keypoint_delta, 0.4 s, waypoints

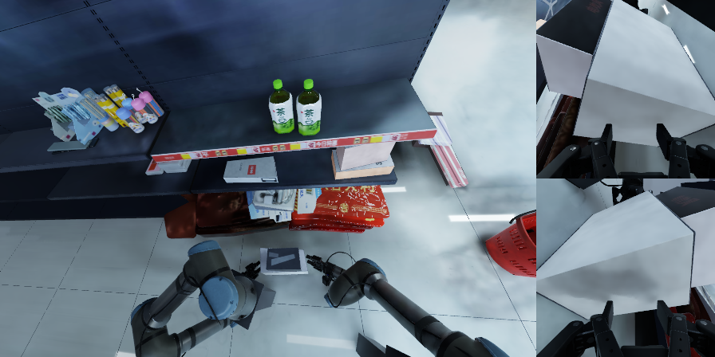R 1 1379 203, -86 21 46, -5 -94 34, 61. L -324 1380 172, 75 27 61, 2 90 -43, 60. Camera 1493, -16 84 52, 98 19 0

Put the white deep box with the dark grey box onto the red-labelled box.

R496500498500496502500505499 L505499501500496502501504498
